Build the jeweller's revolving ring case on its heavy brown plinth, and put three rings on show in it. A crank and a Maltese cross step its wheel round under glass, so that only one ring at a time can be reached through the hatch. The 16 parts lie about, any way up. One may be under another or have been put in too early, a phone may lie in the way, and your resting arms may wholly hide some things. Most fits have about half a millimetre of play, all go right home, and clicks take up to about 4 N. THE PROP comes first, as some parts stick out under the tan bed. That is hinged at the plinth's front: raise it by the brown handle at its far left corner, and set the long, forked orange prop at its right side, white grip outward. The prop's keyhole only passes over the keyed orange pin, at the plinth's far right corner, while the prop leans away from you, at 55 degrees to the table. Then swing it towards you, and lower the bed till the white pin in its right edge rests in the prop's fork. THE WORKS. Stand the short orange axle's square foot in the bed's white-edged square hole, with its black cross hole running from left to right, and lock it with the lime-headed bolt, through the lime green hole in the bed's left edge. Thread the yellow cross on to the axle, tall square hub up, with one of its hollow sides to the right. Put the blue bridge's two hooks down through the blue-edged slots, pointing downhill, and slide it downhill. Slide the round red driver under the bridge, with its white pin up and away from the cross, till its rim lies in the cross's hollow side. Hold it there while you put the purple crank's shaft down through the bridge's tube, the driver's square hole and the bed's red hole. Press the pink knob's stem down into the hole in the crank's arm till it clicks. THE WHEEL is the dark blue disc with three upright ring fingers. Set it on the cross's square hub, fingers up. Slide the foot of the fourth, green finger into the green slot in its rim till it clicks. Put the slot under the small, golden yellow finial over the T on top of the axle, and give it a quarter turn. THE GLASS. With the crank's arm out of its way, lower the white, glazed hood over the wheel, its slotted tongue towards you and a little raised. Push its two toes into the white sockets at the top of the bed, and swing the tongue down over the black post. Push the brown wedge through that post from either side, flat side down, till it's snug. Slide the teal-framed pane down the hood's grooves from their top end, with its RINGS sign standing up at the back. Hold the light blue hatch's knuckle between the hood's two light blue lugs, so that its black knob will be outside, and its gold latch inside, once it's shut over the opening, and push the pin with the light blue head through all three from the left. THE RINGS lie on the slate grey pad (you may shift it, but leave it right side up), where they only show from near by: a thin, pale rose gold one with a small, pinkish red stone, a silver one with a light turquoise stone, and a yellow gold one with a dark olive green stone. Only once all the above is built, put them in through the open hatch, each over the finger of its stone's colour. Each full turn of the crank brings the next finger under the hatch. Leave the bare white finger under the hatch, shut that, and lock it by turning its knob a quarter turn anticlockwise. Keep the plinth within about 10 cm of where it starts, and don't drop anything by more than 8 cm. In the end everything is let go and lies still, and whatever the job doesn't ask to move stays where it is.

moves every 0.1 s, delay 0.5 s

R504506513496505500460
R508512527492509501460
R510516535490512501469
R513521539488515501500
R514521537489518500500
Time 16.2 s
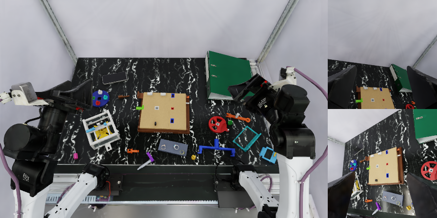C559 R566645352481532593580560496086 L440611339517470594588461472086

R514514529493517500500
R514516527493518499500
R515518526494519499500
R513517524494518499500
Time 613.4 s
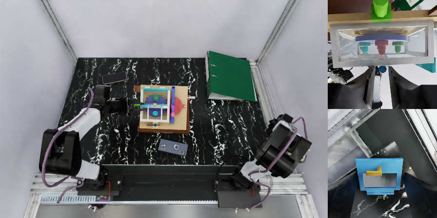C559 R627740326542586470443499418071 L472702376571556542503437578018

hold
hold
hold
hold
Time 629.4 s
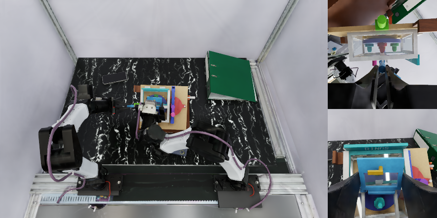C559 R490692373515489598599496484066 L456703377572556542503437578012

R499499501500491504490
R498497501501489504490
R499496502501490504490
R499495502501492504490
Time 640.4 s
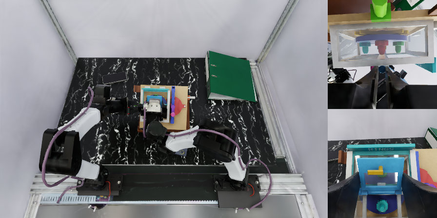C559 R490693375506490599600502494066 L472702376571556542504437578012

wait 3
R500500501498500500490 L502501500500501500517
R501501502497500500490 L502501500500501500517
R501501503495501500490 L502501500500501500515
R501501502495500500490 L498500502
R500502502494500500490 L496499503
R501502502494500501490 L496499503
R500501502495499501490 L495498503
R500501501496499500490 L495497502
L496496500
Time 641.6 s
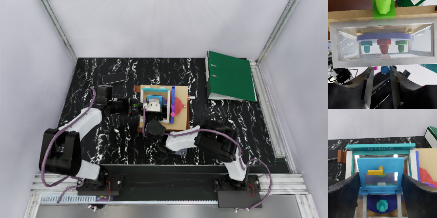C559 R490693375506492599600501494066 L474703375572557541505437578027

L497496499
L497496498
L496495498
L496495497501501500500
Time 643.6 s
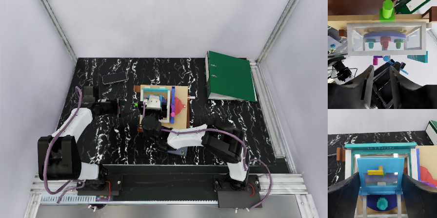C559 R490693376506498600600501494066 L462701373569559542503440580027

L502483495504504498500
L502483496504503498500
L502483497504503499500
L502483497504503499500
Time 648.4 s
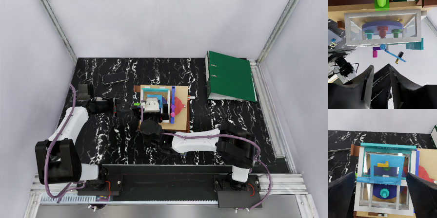C559 R487685367494501600600497506086 L460695371571557542505437578027

R511530481483483484494
R515531480482485483500
R518532479482486483500
R522532478481487483500
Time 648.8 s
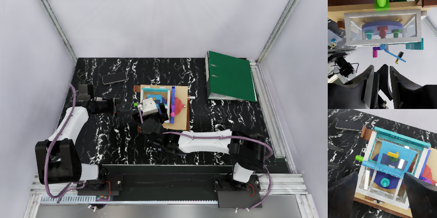C559 R485690363475515596595484527063 L460695371571557542505437578027

R525531477480487484500
R529531476480488484500
R531531474479489484500
R532530473479489484500
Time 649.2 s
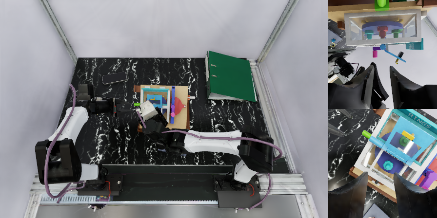C559 R487697357463534587585475546043 L460695371571557542505437578027

R534529472479490484500
R537528472478490485500
R539527471478490485500
R539525472477490486500
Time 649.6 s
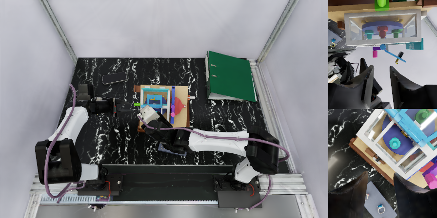C559 R493706350460555574574471561043 L460695371571557542505437578027

R536522474478490487500
R529517480483492490500
R525516484485493492500
R521515488486493494500
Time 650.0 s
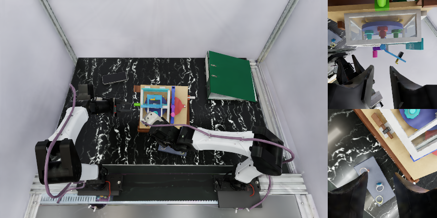C559 R501714343463573557563475573043 L460695371571557542505437578027

R519513491487494496500
R517512494489494497500
R513509494492495497500
R509509497494496498500
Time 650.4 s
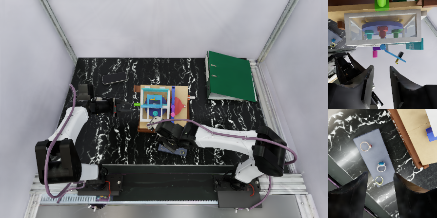C559 R510720336469587539555483582043 L460695371571557542505437578027

R505508500496497499500
R505510503496498500500
R505512505497498500500
R503513506497498500500
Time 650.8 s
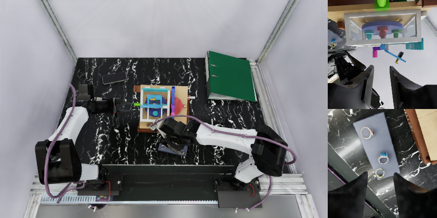C559 R514724334471592528551490586043 L460695371571557542505437578027

R500511506
R498508505
R499505504
R499504504
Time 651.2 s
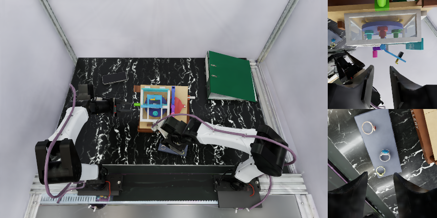C559 R515725334471593523548493587043 L460695371571557542505437578027

R500504504
R500503503
R500503502
hold
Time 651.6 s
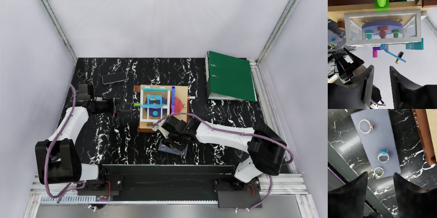C559 R516727334472594521547494588043 L460695371571557542505437578027

hold
hold
hold
hold
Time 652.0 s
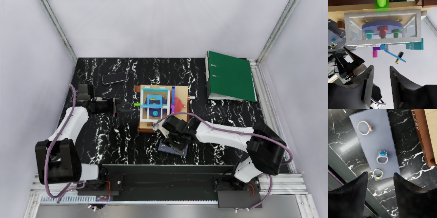C559 R516728335471593521547495588043 L460695371571557542505437578027

R500501500
R500503501
R500504501
R499505501499501500500
R498508502499502501500
R497511503498502502500
R497509503498502502500
R496508503498502503500
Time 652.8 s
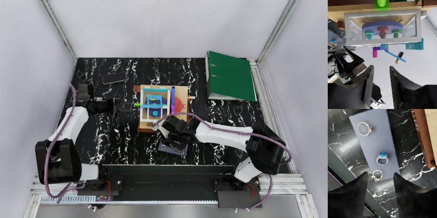C559 R516728335471593521547495588043 L460695371571557542505437578027

R494506503499502503500
R495507502499502503500
R495508502499502503500
R496507502499502502500
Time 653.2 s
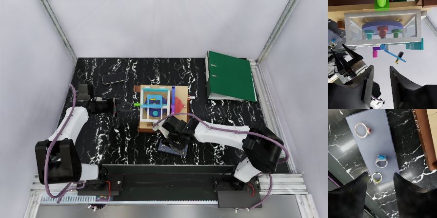C559 R516731336471594520548496588043 L460695371571557542505437578027

R496505502499502502500
R496504502
R496503501
R497503500
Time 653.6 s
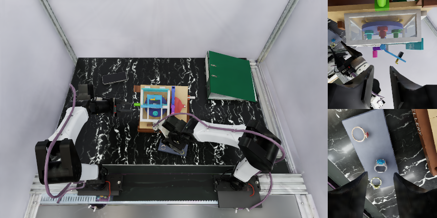C559 R516734337470594519549498587043 L460695371571557542505437578027

R497502500
R498501499
R498500499
hold
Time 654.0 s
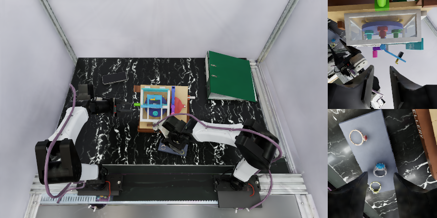C559 R515736337470593519549499587043 L460695371571557542505437578027

hold
R499500499
R499501499
hold
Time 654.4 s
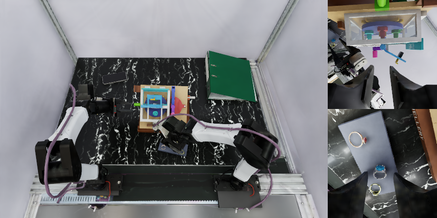C559 R515737337469593519549499587043 L460695371571557542505437578027

hold
hold
hold
R500501500500500500470
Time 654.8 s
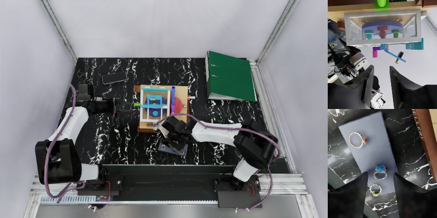C559 R515737337469593519550499587043 L460695371571557542505437578027

R500501500500500500470
R500500500500500500478
R500500500500500500492
R500500500500500500492
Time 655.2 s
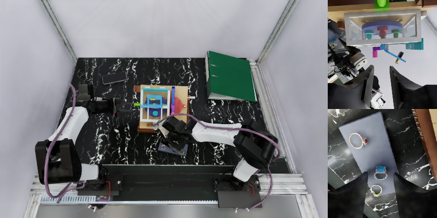C559 R514737337469593519551500586043 L460695371571557542505437578027

R500500500500500500492
R500496499
R501493499
R502486498
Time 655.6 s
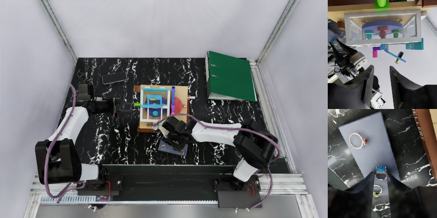C559 R514737337469593519551500586022 L460695371571557542505437578027

R504479497
R505472496
R504466496
R501469499
R500477499
R501485499
R501488499
R499488500
R498488501
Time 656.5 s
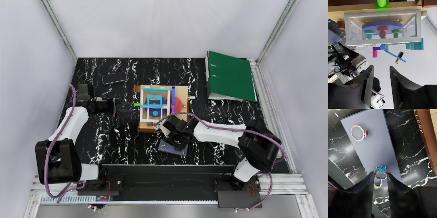C559 R516733336470594518551500586022 L460695371571557542505437578027

R497488501
R498491501
R499495500
hold
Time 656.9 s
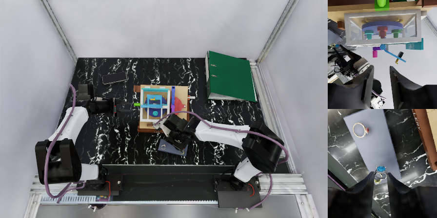C559 R517731336470594518551500586022 L460695371571557542505437578027

hold
hold
hold
hold
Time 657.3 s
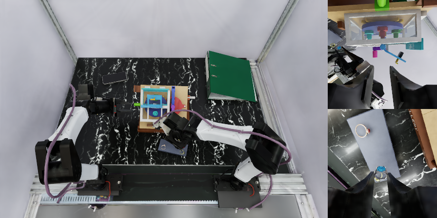C559 R516728336469593519551500586022 L460695371571557542505437578027

L501500501
L502500501
R492491504502504501490 L503500502
R485481509505508501490 L504500503
R478471516507514503490 L506500506500501500488
R476468521508519503490 L508500509499500501488
R488482516506517500490 L506500510500500501491
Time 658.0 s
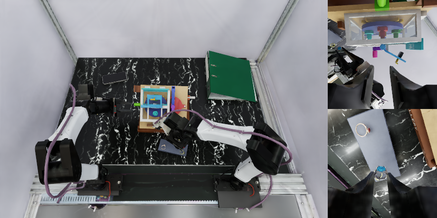C559 R516728336469593519551500586022 L460695371571557542505437578027

R493487517505519498490 L506498513500499501500
R494488517505521498490 L506495516
R490483522506524499490 L508494518501499500500
R487480525507526501490 L510495518
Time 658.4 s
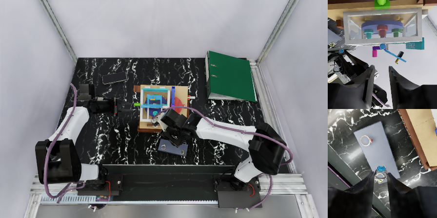C559 R510720339465590525556499583022 L461695371572557541505438578020

R490482526507527501490 L509495518
R492486526507528500490 L509494518501498500500
R494490525507528500490 L509494519
R494491525508528500490 L510494520501498501500
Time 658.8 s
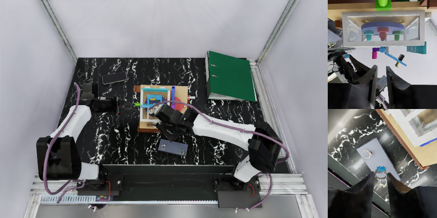C559 R505714343468588534570498572022 L464696373572558539505440580016

R495493524508528501490 L509495519500499501500
R495494525509528501490 L509495519
R495496524510528501490 L506496515
R495498524511528501490 L505498512
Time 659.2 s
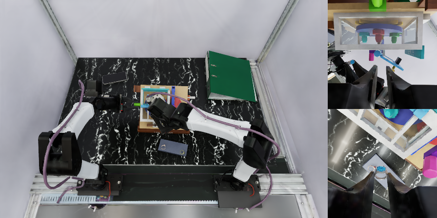C559 R499706350473584546584498554022 L467696375572558538505441581016

R500500518510521499490 L502498509
R500501516510520499490 L502498509
R501502515511519499490 L502498509
R499501515511517499490 L502498509
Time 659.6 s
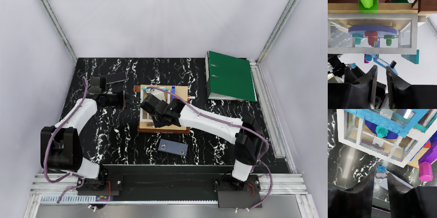C559 R495703356481581556595500532022 L470696379572559537505442581016

R499504513510515498490 L502499509
R501506512510513497490 L502499509
R501506512510512497490 L502499508
R503506511509510497490 L502498508
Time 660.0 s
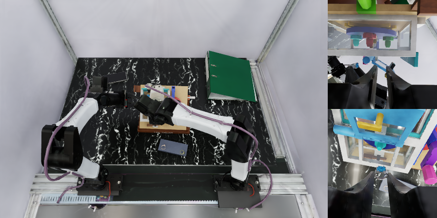C559 R492702360490576564599501513022 L471696380572559537505443582016

R504504509507507497490 L503499508
R505501508506505496490 L503500508
R505500507505504496490 L504501508
R505500507505503496490 L503501508
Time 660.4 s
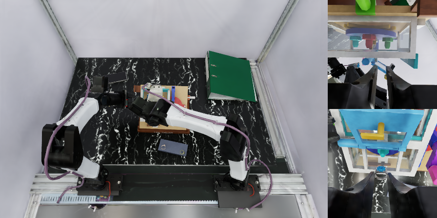C559 R489703362497572569600503502022 L471696380572559537505443582016

R505502506504502496490 L502501508
R505504504504502495490 L501501507
R504503503503501496490 L501500507
R503503501501501497490 L501500506
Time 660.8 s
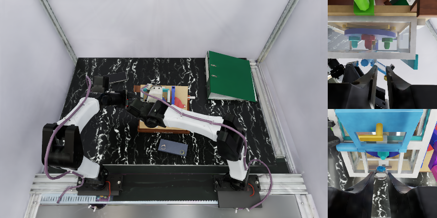C559 R489704363500570571600504497022 L472697381572559537505442582016

R502501500 L501500506
L500499505
L500498504
L500496503
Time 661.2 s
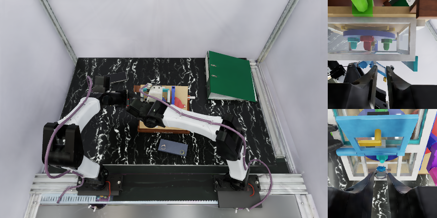C559 R489703364502567574600502495022 L473697381572559537505442581016

L500496503
L500498501
hold
hold
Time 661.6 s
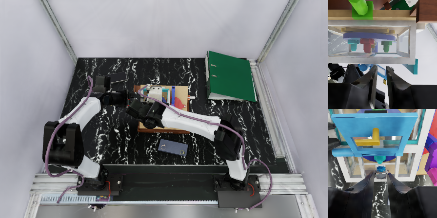C559 R490704364505567574600499494022 L473698382571559538505442581016

hold
hold
R499501500
R499502501499501501490
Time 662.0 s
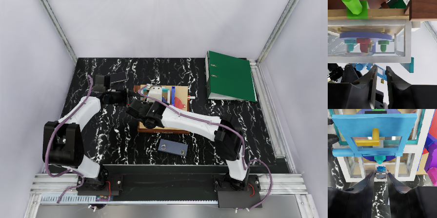C559 R490704364505567574600500494022 L473697383571559539505441580016

R499502502499502502490
R499503502499503502490
R500506503
R500508505
R501509507
R501510508
R501509509
R502510510
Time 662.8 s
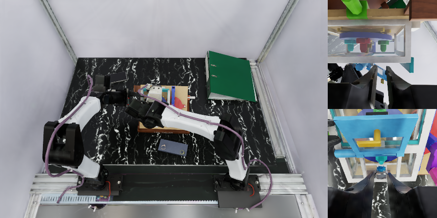C559 R489704364505567574600501493022 L473697383571559539505441580016

R503512510
R503514509
R503514508
R502512506
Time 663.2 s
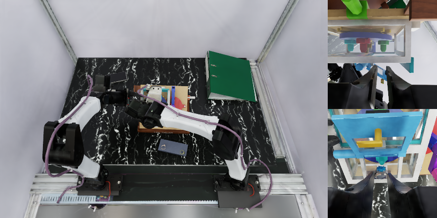C559 R489705365505567574600501492022 L473697383571559539505441580016

R502510505
R502509504
R503509504
R503509503
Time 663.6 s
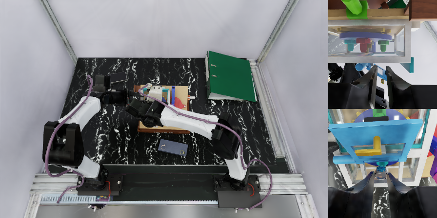C559 R489706366505566575600502491022 L473697383571559539505441580016

R503508503
R501505502
R499502500
hold
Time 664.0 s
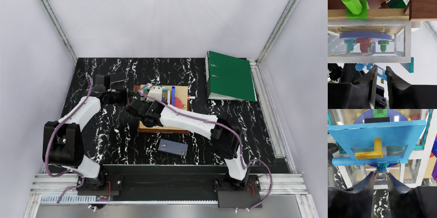C559 R489707367505566575600503491022 L473697383571559539505441580016

hold
hold
hold
hold
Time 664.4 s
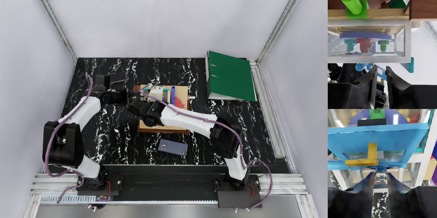C559 R490709368505567574600502491022 L473697383571559539505441580016

R500500500
R501501501
R501502501
R501502502
R500502503
R499502504
R500503504
R501503504
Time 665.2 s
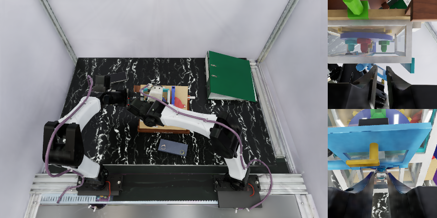C559 R490709368505568574600502492022 L473697383571559539505441581016

R501504505
R501503505
R500503505
R500504504
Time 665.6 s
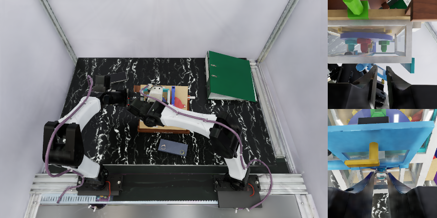C559 R489710368505567574600502492022 L473697383571559539505441581016

R500504504
R500504504
R501503504
R501502504
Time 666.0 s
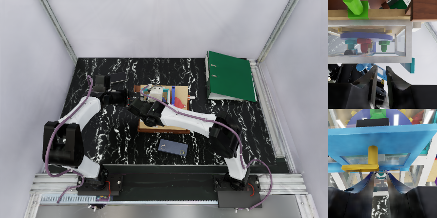C559 R490711369505567574600502492022 L473697383571559539505441581016

R501501503
R500500502
R500500502
R500500502
